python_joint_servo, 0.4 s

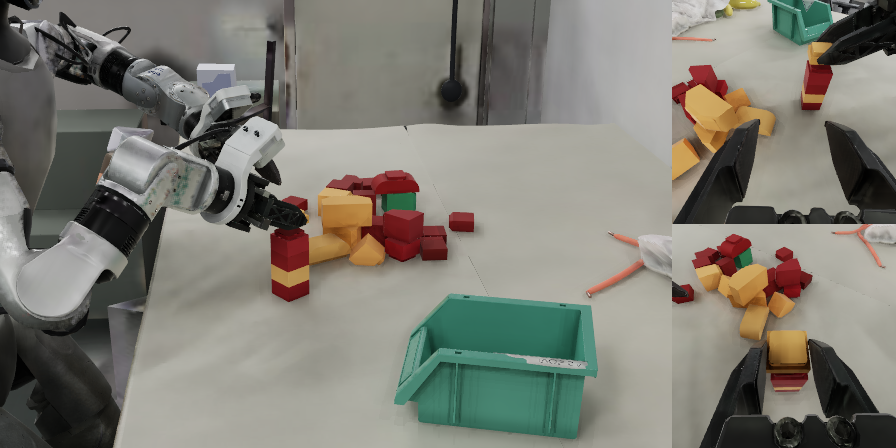R joints -41 -32 17 -31 64 65 -23, 316 -15 98, 69 53 -50, 61 -79 -1, 31. L joints -20 79 -28 -23 -63 6 -15, 282 100 97, 56 -74 -37, -79 -61 2, 52. Camera 307 -1015 516, 6 92 -39, 100 -6 0
right.servo_j([-0.717, -0.554, 0.288, -0.532, 1.118, 1.131, -0.409])
right.gripper.move(0.031)
left.servo_j([-0.351, 1.376, -0.481, -0.410, -1.106, 0.102, -0.266])
left.gripper.move(0.052)

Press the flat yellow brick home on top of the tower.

right.servo_j([-0.693, -0.560, 0.303, -0.537, 1.088, 1.113, -0.403])
right.gripper.move(0.000)
